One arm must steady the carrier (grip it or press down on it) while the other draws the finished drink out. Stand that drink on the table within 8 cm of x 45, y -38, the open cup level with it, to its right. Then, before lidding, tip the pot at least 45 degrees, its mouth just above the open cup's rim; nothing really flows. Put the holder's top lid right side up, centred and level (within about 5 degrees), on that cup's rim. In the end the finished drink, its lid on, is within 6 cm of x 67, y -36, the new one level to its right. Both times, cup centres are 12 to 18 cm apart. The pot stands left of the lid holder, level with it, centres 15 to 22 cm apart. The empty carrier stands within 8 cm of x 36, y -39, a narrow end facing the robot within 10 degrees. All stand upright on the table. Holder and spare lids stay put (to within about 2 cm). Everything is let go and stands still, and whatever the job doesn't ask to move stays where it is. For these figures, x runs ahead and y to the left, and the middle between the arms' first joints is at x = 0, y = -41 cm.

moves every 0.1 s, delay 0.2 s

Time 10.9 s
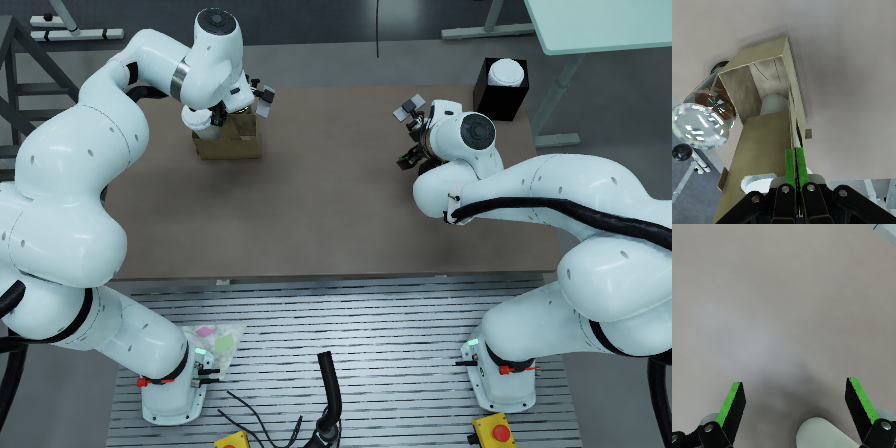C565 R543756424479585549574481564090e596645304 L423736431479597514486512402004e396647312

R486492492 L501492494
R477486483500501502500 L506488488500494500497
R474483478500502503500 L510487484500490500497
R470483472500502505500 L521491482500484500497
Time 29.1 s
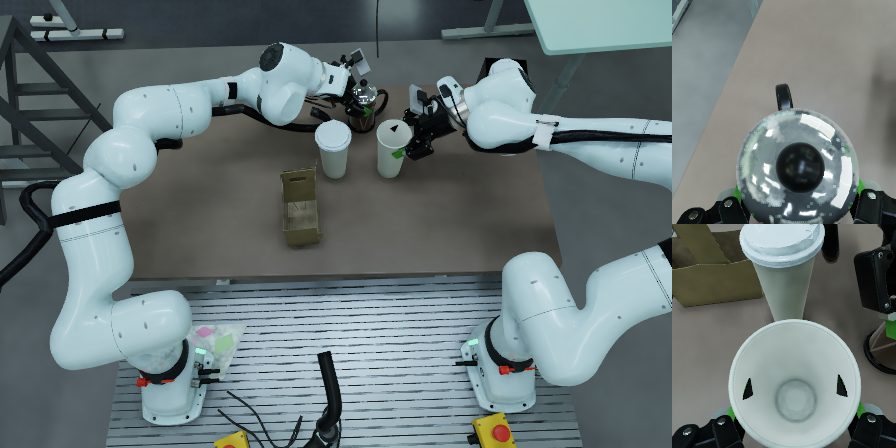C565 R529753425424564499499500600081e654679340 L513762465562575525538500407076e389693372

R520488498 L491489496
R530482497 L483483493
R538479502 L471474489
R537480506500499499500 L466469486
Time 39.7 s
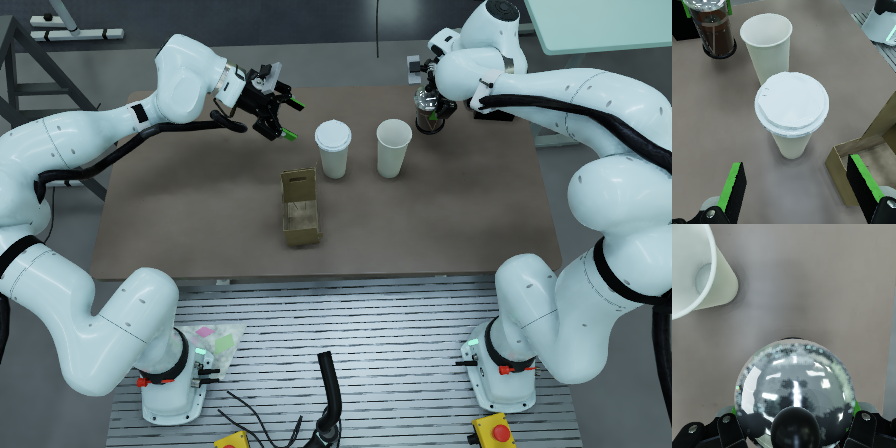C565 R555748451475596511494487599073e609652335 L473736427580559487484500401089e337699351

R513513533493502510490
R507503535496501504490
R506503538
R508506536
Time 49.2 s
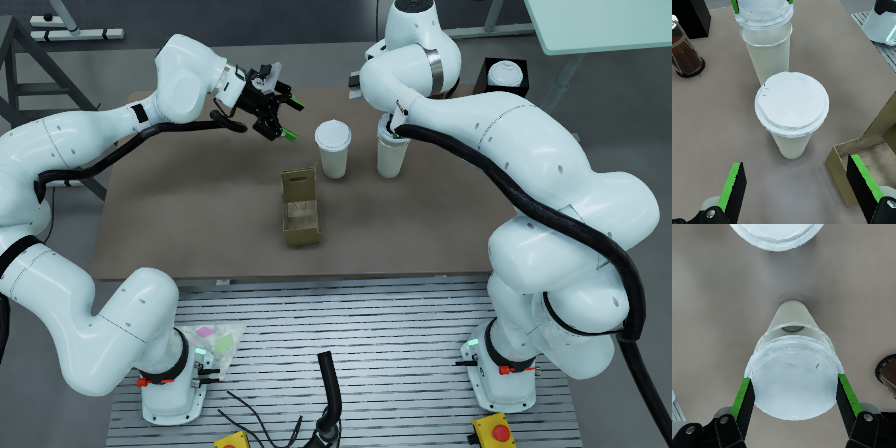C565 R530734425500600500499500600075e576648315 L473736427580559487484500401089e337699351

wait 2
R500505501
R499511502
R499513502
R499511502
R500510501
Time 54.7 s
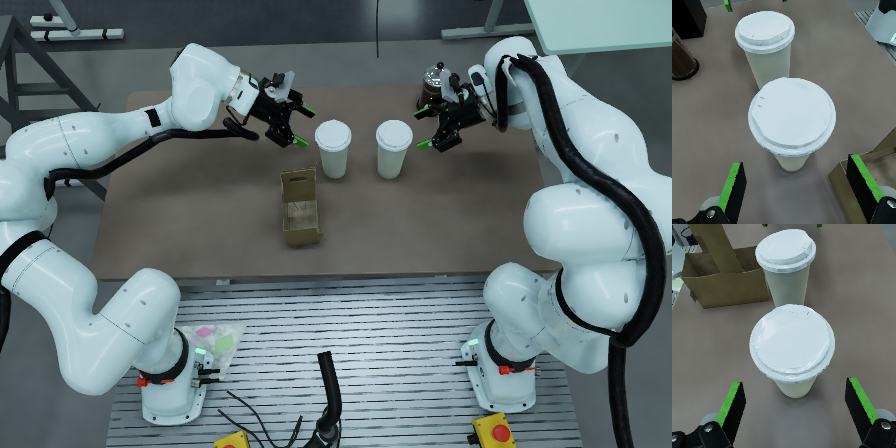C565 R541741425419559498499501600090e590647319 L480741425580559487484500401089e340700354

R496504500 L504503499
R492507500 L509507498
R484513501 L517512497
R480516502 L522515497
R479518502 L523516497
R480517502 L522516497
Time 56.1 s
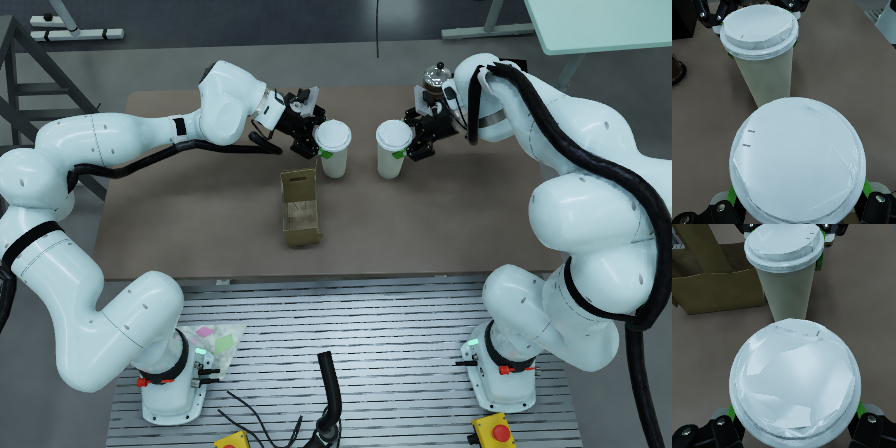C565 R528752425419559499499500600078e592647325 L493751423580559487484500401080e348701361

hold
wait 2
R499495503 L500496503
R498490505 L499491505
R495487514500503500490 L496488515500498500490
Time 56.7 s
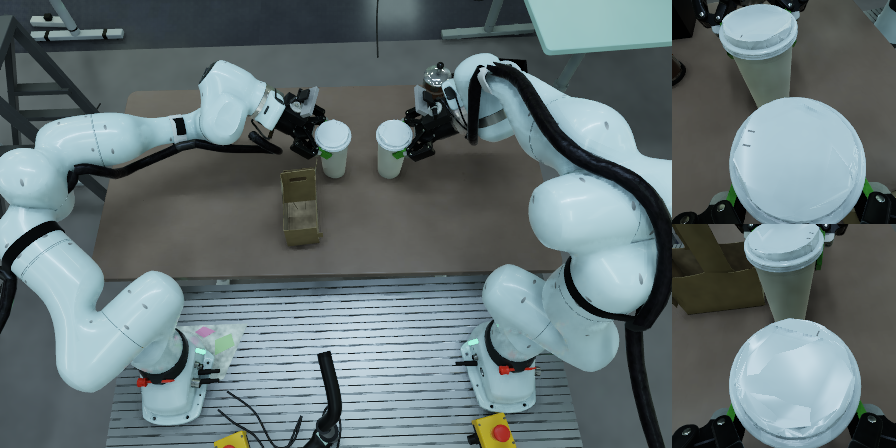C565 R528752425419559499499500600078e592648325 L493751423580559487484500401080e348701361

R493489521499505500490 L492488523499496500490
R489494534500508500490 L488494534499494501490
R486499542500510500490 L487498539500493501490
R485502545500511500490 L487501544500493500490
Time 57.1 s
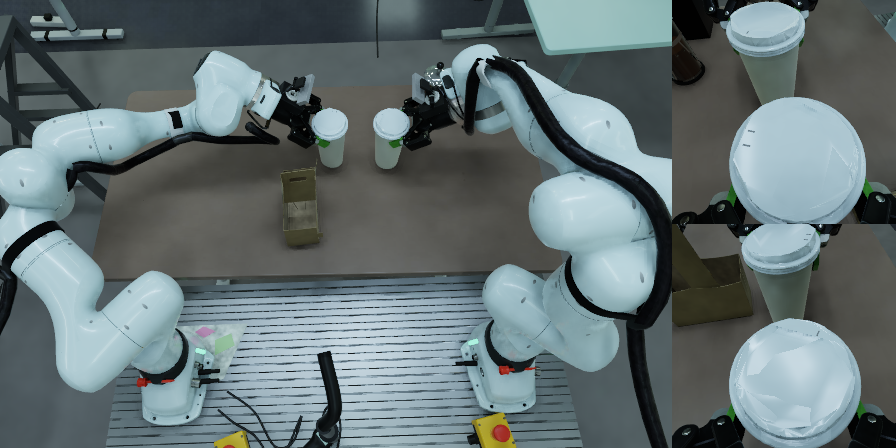C565 R526747432419559504505500600078e593648327 L490747431581558491489500401080e348700361

R484501544500510500490 L488500544500492500490
R486500544500510499490 L488501544500492500490
R486501545499511499490 L488500543500492500490
R486503542499510500490e516520535 L488501541500493500490
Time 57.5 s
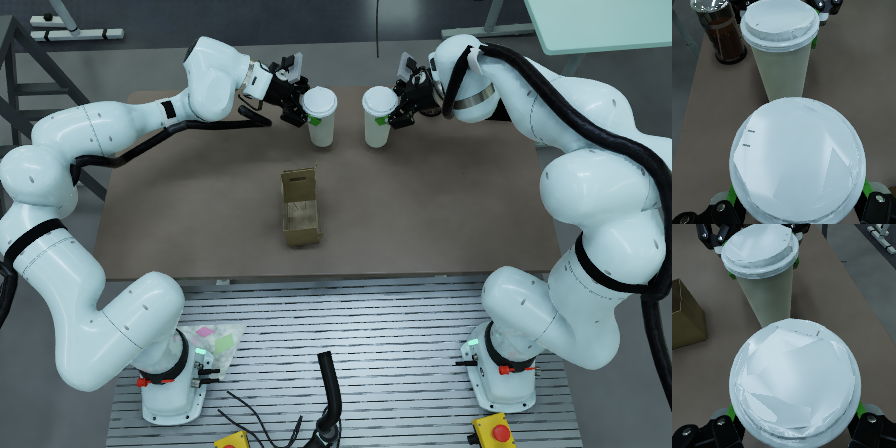C565 R519747450420558516520500598078e599652339 L483747448581559500500500400080e350700363

R486504540500509500490e515522535 L489502539500493500490
R492508530500507500490 L493505529500495500490
R493510520500504500490 L495509521500497500490
R495510509 L498509510
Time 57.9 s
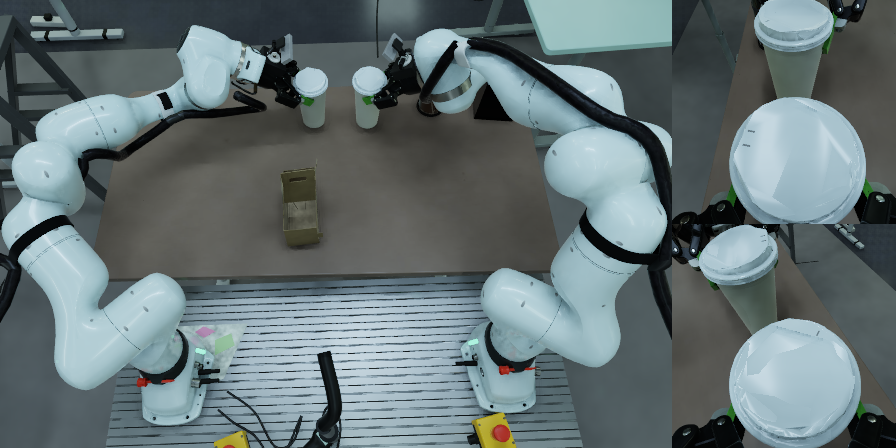C565 R513748467424558527534501594078e604660352 L477748465580559509511500401080e354701365

R498509506 L499508505
R501506502e509506506 L500503501
R500502501e508504504 L500502501
L500502501
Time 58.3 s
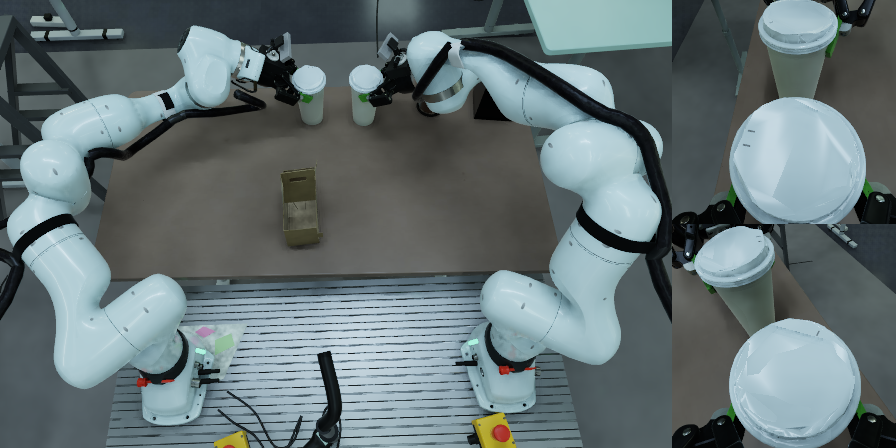C565 R512752470424558529536501593078e604664357 L476751468580559510513500401080e355703367

L500502501
L500502501
L500502501
L500502500
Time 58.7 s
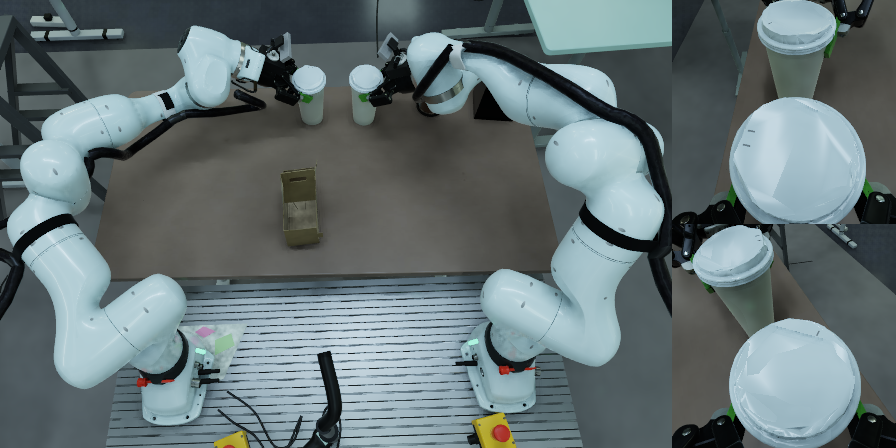C565 R512752471424558529536501593078e606665358 L476751468580559510513500401080e355703367

L500502500
R501501500500500499514 L500502500500500500514
R501500500500500499512 L500502500500500500510
R502499499500500500512 L498500500500500500510
R503498498500500500505 L496497500
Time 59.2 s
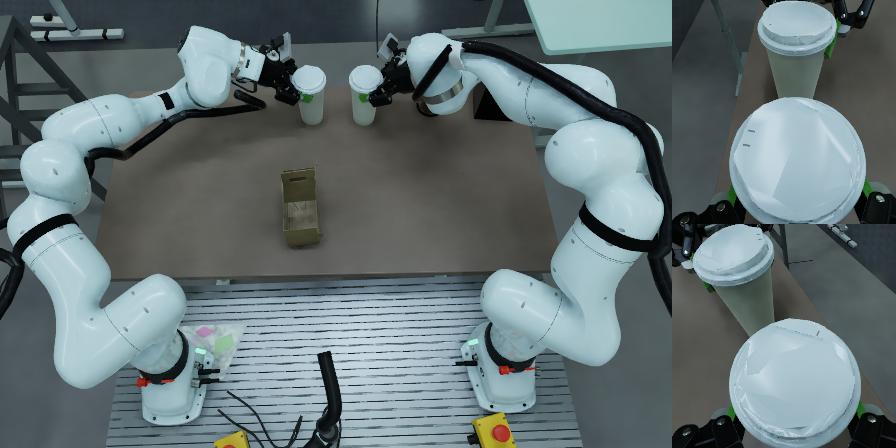C565 R512752470425559529536500593081e606664358 L476751469580559510513500401083e355703367

R511492495 L488489499
R516487492e511491486 L481485497
R524479488e513486477 L472478495
R529477486 L468474494
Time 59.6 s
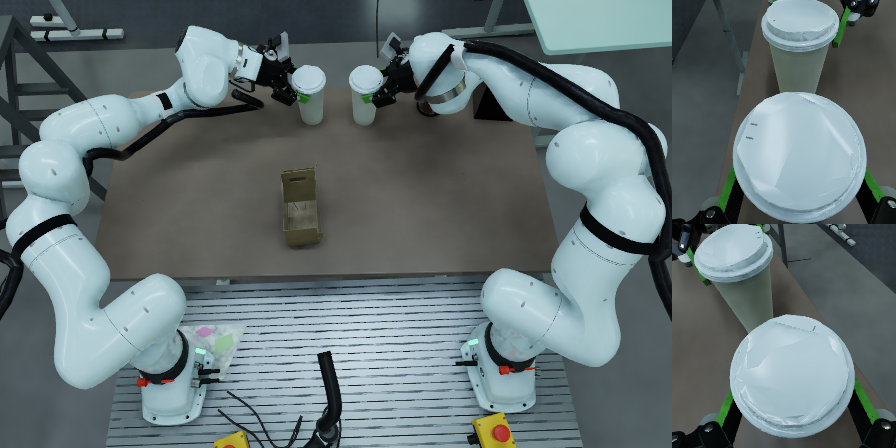C565 R514750470425559530537500593090e606663356 L474750469580558511513500401089e354703365

R528474485 L469472494
R524473485 L471472494
R518479488 L479477495
R515483491 L484481496
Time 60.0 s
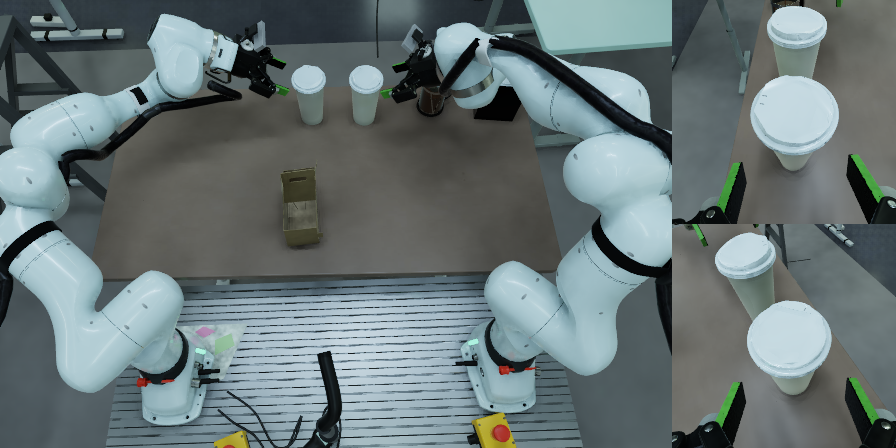C565 R526740465425559529537500593090e609656345 L461740467580559511514500401089e347698359

R506491496 L493490497
R501497498 L499495497
R498501499 L501498498
L500498499
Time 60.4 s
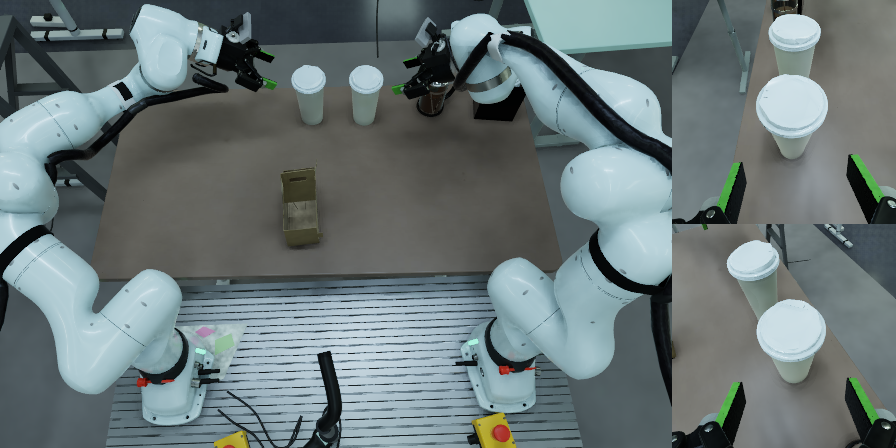C565 R531734463425559529536500593090e606652338 L456735466580559511513500401089e344696356

L499498500
L500498499
L500498499
hold
hold
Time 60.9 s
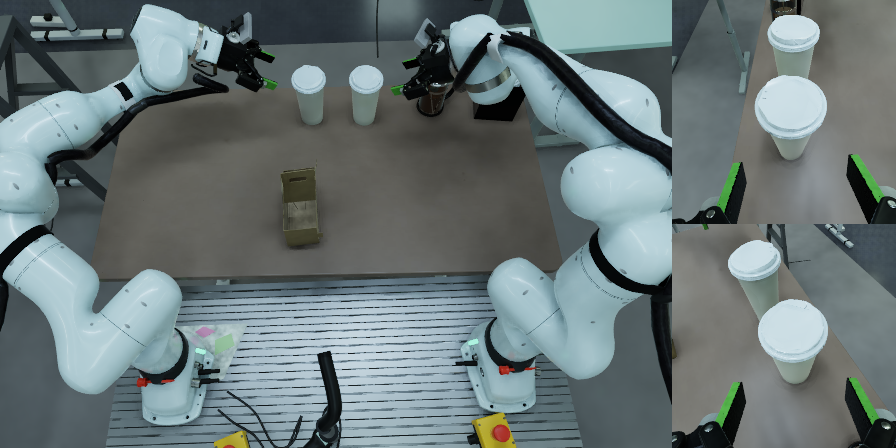C565 R531735463425559529536500593090e606652338 L456734466580558511513500401089e344696356

hold
hold
hold
hold
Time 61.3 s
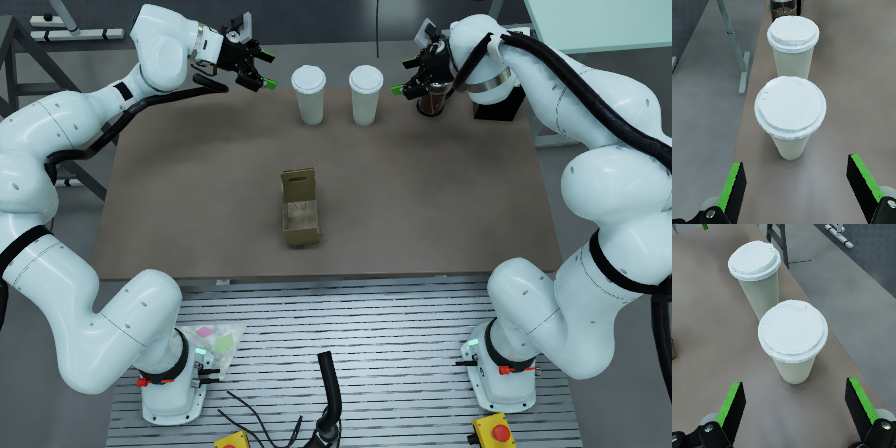C565 R531735463425559529536500593090e606652338 L456734466580558511513500401089e344696356

hold
hold
hold
hold
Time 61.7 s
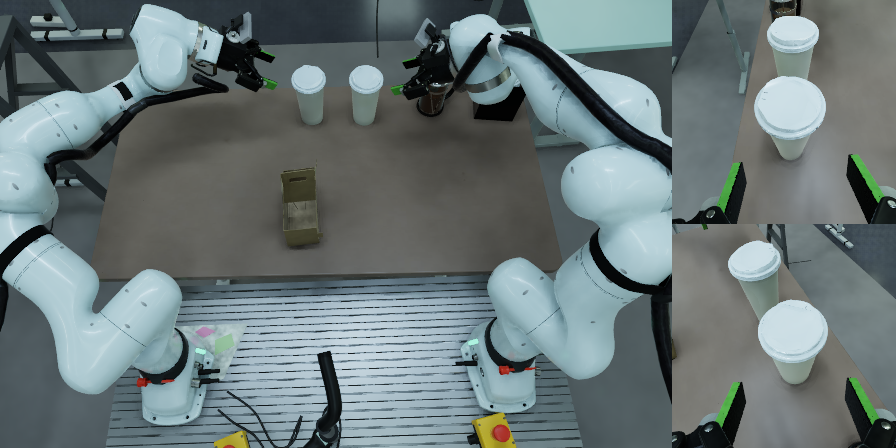C565 R531735463425559529536500593090e606652338 L456734466580558510513500401089e344696356

hold
hold
hold
hold
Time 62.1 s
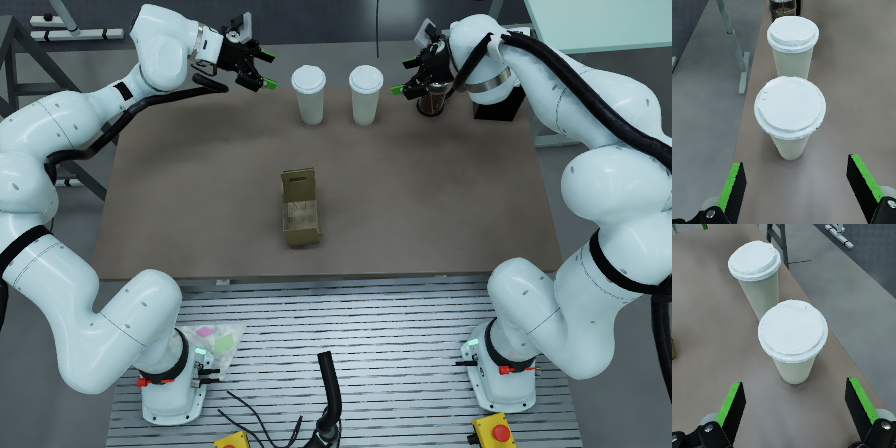C565 R531735463425559529536500593090e606652338 L456734466580558510513500401089e344696356

done
